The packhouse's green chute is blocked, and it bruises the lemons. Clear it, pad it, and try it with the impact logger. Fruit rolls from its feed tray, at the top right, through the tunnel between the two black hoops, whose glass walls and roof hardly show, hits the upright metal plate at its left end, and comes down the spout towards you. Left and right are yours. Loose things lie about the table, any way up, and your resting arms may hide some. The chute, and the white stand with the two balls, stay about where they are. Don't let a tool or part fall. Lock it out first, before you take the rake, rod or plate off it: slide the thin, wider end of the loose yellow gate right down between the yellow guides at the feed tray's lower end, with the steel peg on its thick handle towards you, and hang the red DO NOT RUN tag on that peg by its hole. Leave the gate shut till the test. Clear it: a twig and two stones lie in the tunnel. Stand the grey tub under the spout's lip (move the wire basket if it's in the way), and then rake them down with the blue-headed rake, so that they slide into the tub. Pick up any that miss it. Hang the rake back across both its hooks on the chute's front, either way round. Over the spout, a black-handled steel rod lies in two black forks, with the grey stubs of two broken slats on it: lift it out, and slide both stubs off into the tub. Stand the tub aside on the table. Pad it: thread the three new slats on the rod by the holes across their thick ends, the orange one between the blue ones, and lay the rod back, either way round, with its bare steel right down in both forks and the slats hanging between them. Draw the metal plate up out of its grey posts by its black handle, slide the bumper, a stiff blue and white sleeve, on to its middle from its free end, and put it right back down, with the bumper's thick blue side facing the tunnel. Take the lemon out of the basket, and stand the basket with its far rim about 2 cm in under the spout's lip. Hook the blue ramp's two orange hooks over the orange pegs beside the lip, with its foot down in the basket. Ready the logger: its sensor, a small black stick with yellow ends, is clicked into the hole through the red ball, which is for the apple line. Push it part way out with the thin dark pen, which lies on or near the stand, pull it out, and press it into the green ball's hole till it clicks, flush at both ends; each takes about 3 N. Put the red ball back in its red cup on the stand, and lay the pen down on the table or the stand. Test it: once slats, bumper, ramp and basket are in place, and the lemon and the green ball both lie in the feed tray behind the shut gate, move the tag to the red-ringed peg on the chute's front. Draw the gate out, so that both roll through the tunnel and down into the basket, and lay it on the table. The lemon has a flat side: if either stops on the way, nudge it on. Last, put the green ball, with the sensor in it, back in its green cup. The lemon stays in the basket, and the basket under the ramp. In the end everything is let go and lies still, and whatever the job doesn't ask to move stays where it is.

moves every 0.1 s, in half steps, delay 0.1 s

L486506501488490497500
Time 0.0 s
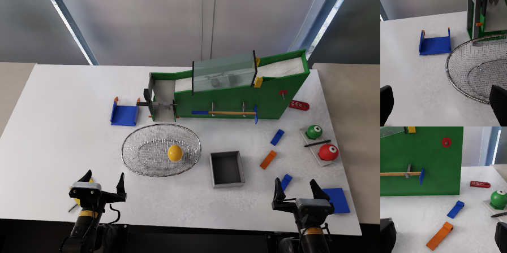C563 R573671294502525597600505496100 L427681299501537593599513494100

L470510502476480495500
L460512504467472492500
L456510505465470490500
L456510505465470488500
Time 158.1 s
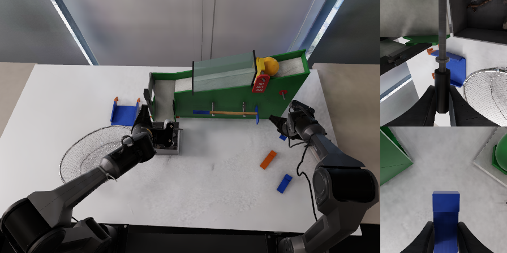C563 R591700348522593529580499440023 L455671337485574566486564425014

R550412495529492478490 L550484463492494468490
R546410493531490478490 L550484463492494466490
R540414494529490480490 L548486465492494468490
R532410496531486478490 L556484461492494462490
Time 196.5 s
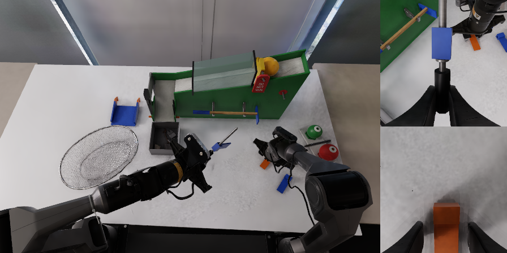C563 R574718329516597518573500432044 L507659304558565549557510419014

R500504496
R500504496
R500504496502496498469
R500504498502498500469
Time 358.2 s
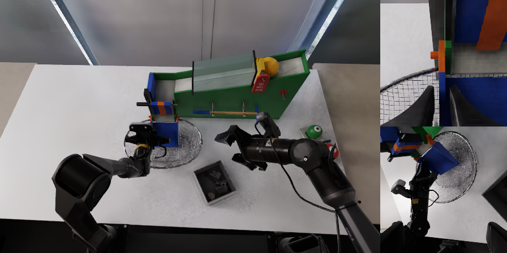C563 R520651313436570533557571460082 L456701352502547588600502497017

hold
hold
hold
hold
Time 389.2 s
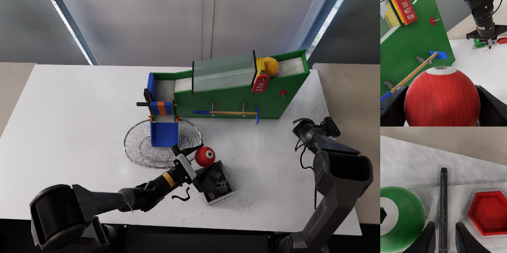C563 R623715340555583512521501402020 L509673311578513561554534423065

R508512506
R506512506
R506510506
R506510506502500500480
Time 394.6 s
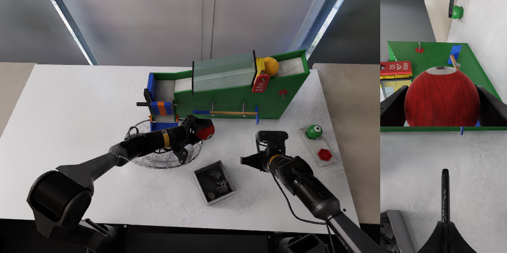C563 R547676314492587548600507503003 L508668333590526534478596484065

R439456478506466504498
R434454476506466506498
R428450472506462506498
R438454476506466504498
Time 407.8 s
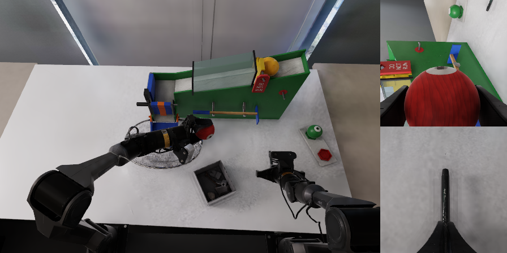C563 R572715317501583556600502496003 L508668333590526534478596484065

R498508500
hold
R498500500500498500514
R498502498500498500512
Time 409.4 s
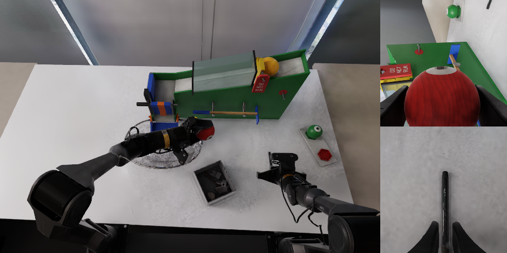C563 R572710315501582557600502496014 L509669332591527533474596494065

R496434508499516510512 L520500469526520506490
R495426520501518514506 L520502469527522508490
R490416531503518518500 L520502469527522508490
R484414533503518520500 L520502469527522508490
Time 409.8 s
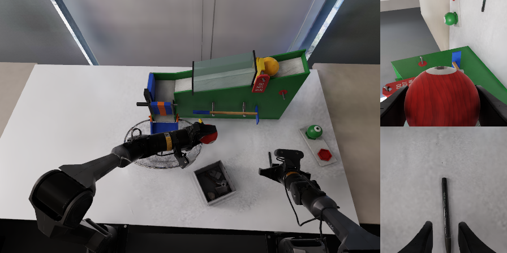C563 R572701316502583556599507486026 L511669328592527528469595509065

R478412535501516522500 L522502469529522508490
R470412528501512522500 L522500469531522508490
R461412518499508524500 L522500469531522508490
R455414511499504524500 L520500469529522508490
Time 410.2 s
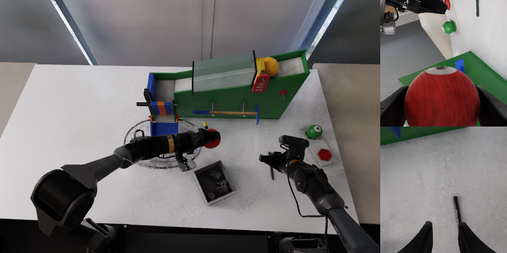C563 R568688321496582557596518480026 L514670325593528523466590526065

R448416501497498522500 L520500469529522510490
R442418495495494520500 L520500469531524510490
R439420490495490518500 L520498471531522508490
R439422482495486516500 L521496475533522508490
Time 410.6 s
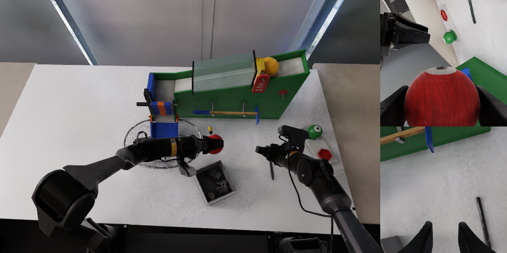C563 R558676322484583554594529483026 L516671320594531516465582544065

R438424474495482514500 L523494475533522508490
R436426470495480512500 L523494475533522508490
R438428462495476512500 L521496477533520510490
R439430458495474510500 L521498477533520510490
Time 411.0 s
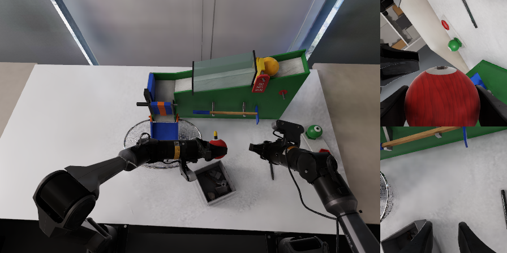C563 R547666318473584548593535492026 L519672316594534511467573560065

R439432454494474508500 L519498477533520510490
R443432447494472508500 L519496477533520508490
R447432443494472508500 L519494479533520508490
R450434441494472508500 L519494479533520508490
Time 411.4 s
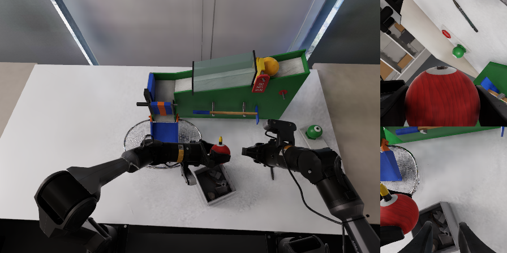C563 R539658311464584540592539503026 L521673313593537507470563572065

R467450456498480504500 L515492485524514507490
R484468473500488502500 L517492481529516508490
R495480486 L521492477535522510490
R500482492 L524492470543526511490
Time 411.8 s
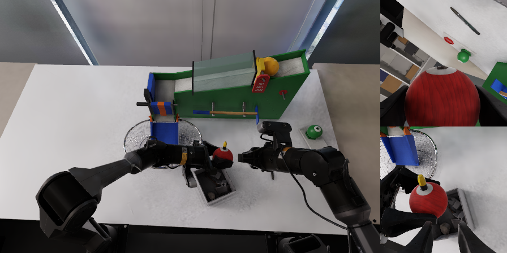C563 R534654307459584535591540509026 L523674310591541504474551582065

R500482494 L526492468547528511490
R500482494 L524492470545526511490
R500486496 L521490475541524510490
R500492498 L517490481537520508490
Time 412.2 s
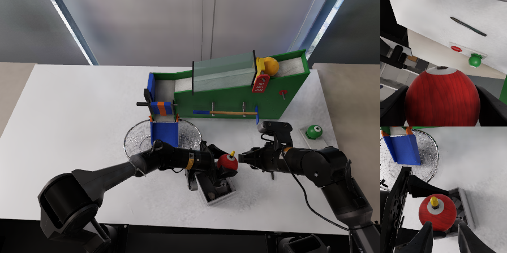C563 R534652306459584536591541511026 L527674304588547499484532593065

L513488489526514504490
L512486491522510503490
L513486491522510503490
L513486489526512504490
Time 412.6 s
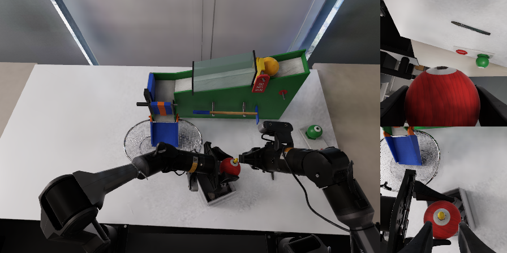C563 R534652306458584536591541511026 L528675302586550498489522597065

L513486489526514504490
L512486493524512503490
L510484497518508501490
L508484502512504499490
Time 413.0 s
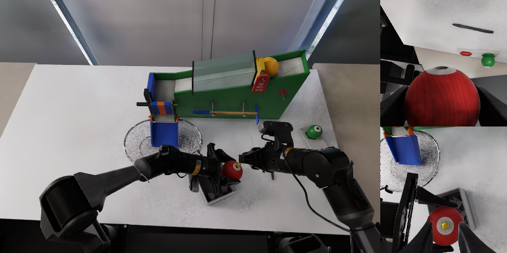C563 R534652306458584536591541511026 L530675300585553498494513599065

L506484504510502499490
L504484504508502498490
L504484504508502498490
L504484504508502498490
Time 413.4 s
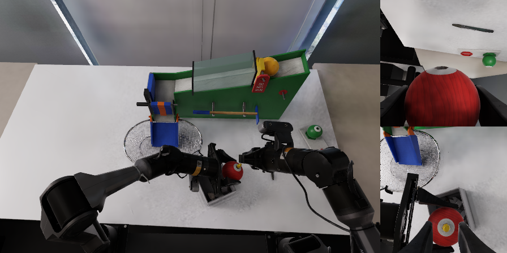C563 R534652306458584536591541511026 L530675300585553498495512599065

L504486504506502498490
L504490502
L502496500
hold
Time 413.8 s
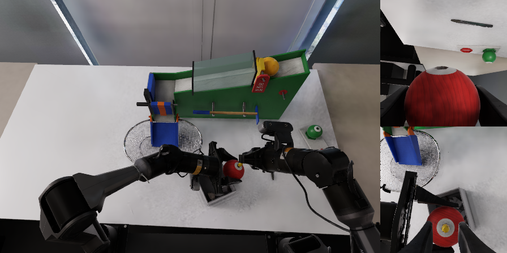C563 R534652306458584536591541511026 L531673300585552499496510599065

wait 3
R492520498502502500500
R486538497
R486542499
R490544503500504498500
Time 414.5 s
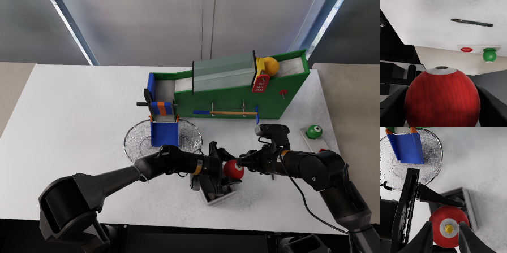C563 R532655305457583536590541512026 L531673300585552499496509599065

R492538504
R494534504
R496532502500504496500
R498528504
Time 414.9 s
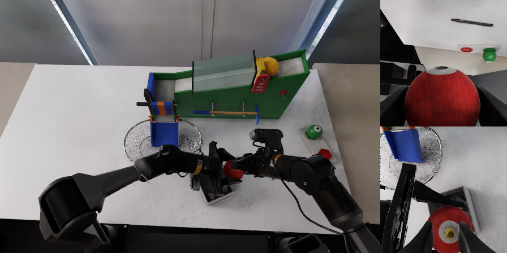C563 R530660305458583537591540513026 L531673300585552499496509599065

R498526502
R498528502
R498530502
R498528504
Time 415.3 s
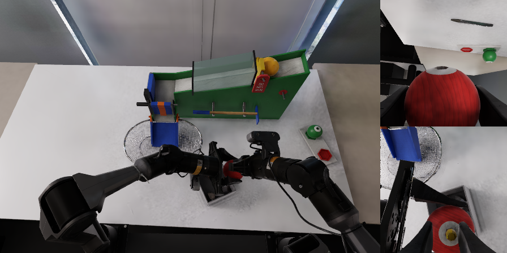C563 R529662304458583537591540512026 L531673300585552499496509599065

R500522504
R502516504
R504516504
R504516504
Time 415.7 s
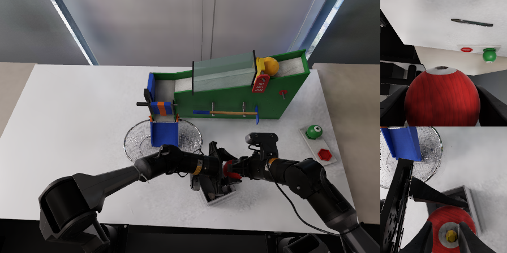C563 R529662304458583537591540513026 L531673300585552499496509599065

R504516504498504498474
R502514504498502498474
R500508502500502500488
R500506500498500500491
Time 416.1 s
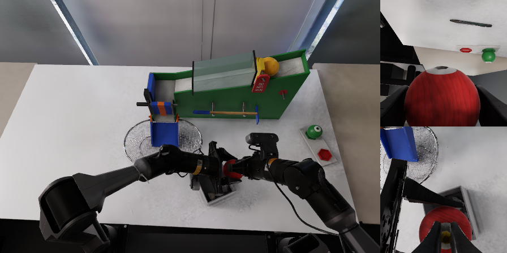C563 R529664305460583538591539511010 L530673301585553499495509600066

R500506498498500500491 L502498498
R500504498498500500491 L502498496
R500504498 L502498496
R500504498 L502498496
R500504498 L502498496
L502498496
L502498496
L500496498
L500496498
hold
L502496498
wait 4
R504490500
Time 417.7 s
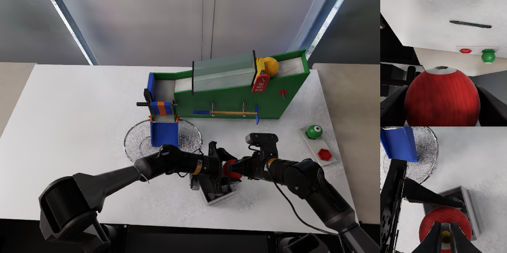C563 R529664305460583538591539511009 L530674301585553499496509600066

R508480502
R512468503
R516458505
R521448511 L498502506
R523442515506502500492 L494508506
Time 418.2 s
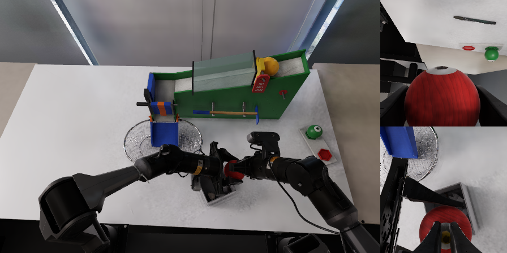C563 R531661304459585534591539511009 L532671300586550498497511599066

R523438515506504500492 L492516506502498506490
R527432516508504500492 L490524507502498508490
R523442517510504499492 L488532507503498510490
R519450519514504501492 L488534505501498510490
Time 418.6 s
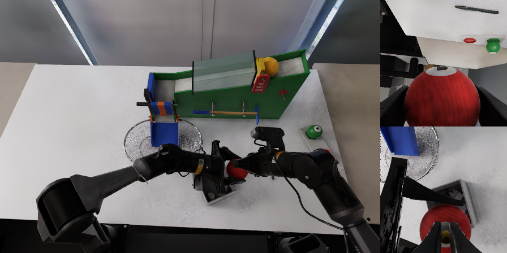C563 R533656305459586532591540510009 L532670300586550498497508600066

R511466515514502499492 L494520502498498506490
R509472512512502499492
R507474510510502499492 L504488506
R506474508510502499492 L504486504498496496490
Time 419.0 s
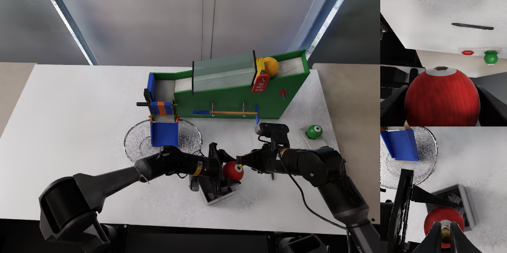C563 R533654306459585534591540510009 L530674299584554498497508600066

R506478506508502500492 L504486504
R504486504506502500492 L504488504
R502492502 L504488504
L504488502
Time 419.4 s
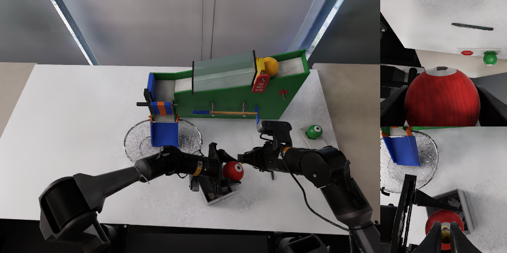C563 R534652307460584537592538511009 L530674300584554498496509600065

L502490502
L500494502
L500496500
hold
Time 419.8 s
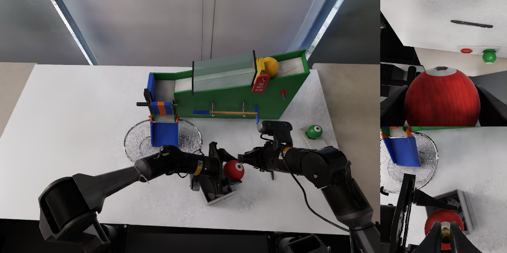C563 R534652307460584537592539511009 L531673300585553499496509600065

hold
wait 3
R525510515500504498492
R550520527500508494492
R568528538500510492492
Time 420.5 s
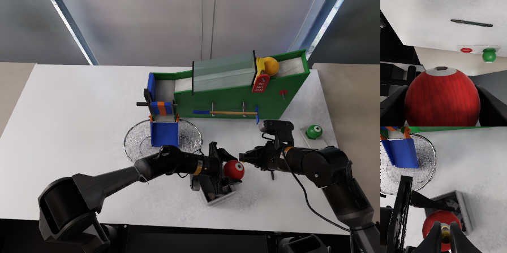C563 R538652309462584540592538508009 L531673300585553499496509600065

R552530529498506492492
R552538529496506492492
R558542533494508492492
R568546538494510492492
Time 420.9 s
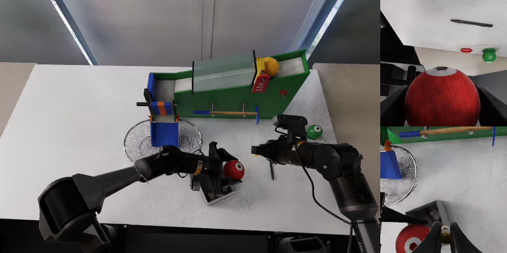C563 R548654314469585543594533503009 L531673300585553499496509600065

R552540531494506494492
R552540529496506494492
R558542533496508492492
R568544538496510492492
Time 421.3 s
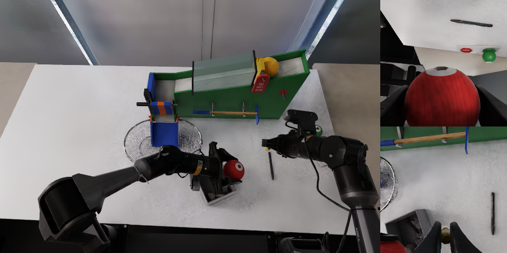C563 R558659320475586544596529498009 L531673300585553499496509600065

R554540529494508494492
R556538531494508492492
R560540534496508492492
R573540540495510490492
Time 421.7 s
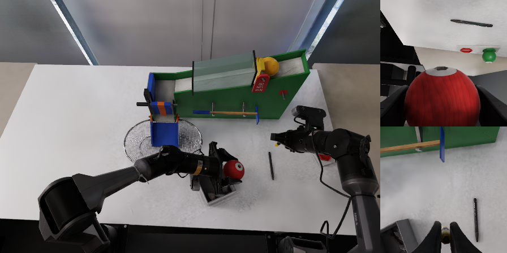C563 R568664325480588544596526492009 L531673300585553499496509600065

R558532533498508492492
R560530532498508492492
R564532536497508490492
R575536542497510490492
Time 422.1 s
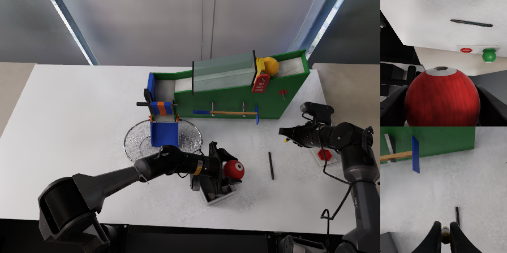C563 R579668332488589545597521485009 L531673300585553499496509600065

R560530532498508492492
R560530532498508492492
R564532534497508490492
R575536540497510488492
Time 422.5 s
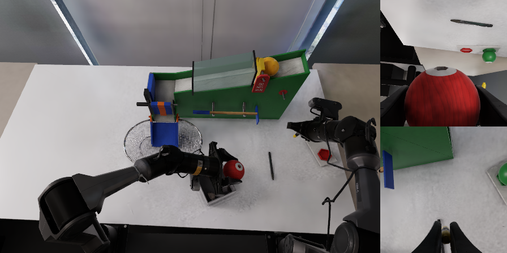C563 R588672337494589545597517480009 L531673300585553499496509600065

R562532530497508490492
R562532530498508492492
R566532534498510492492
R576536539497512490492
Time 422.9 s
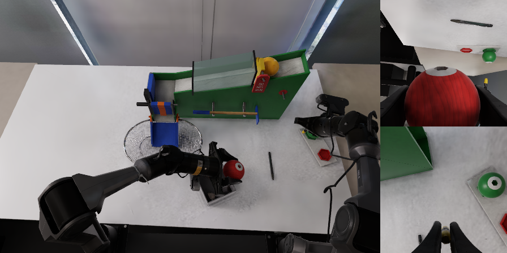C563 R600676344502589545596511474009 L531673300585553499496509600065

R560530530496510492492
R562532528496510492492
R562532530496512494492
R564532530498512494492
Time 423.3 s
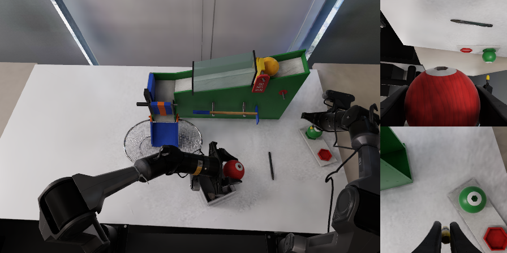C563 R608680349508589544595507470009 L531673300585553499496509600065

R556530525498510494492
R541524518498508496492
R531526512498506496492
R525530509498506498492
